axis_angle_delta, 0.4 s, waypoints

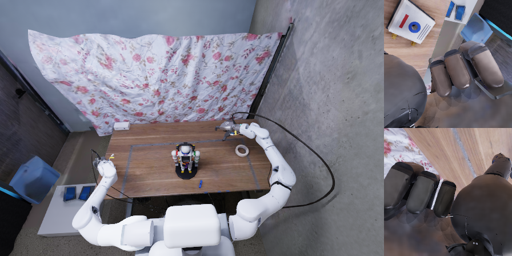R 661 -263 274, 15 9 -98, -91 -37 -17, 84, tips -56 -108 237, -60 -208 243, -20 -140 138, -1 -142 133, 16 -149 128. L 527 623 93, -14 8 -99, 41 91 2, 91, tips -98 112 211, -102 221 215, -43 152 124, -25 150 119, -8 162 111. Camera -118 13 1284, 65 -4 -76, -6 -100 1

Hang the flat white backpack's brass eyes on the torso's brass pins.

right gripper: 8.6; thumb: 0.0 -0.1 0.0; index: 0.0 0.0 0.0
left position: -0.7 2.3 -4.7; rotation: 0.19 0.95 0.23 5.3; gripper: 9.3; thumb: 0.0 0.1 0.0; middle: 0.0 0.0 0.0
